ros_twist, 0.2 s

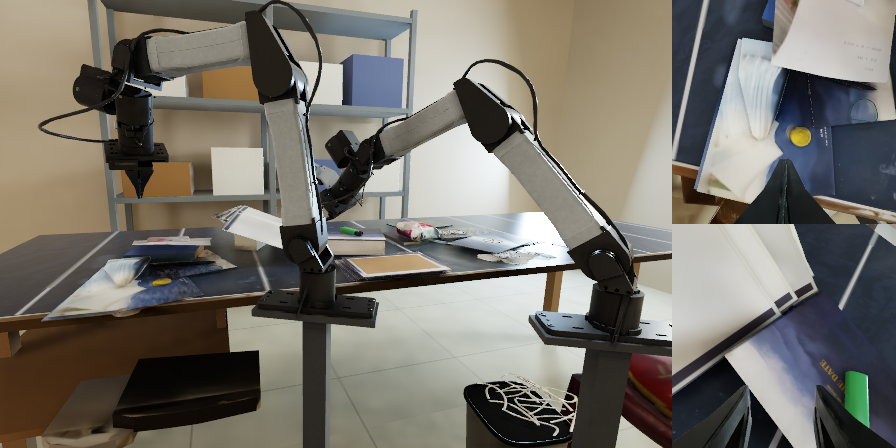R 343 287 117, 54 52 -66, 82 -49 29, 41. L 53 605 197, 29 27 -92, 68 -73 0, 0. Camera -602 85 275, 97 18 -19, 19 -98 1

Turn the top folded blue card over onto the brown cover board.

right_twist: {linear: {x: -0.084, y: 0.092, z: 0.005}, angular: {x: -0.11, y: -0.40, z: 0.24}}
right_gripper: {position: 0.048}
left_twist: {linear: {x: -0.003, y: -0.001, z: 0.000}, angular: {x: 0.00, y: 0.00, z: 0.00}}
left_gripper: {position: 0.000}
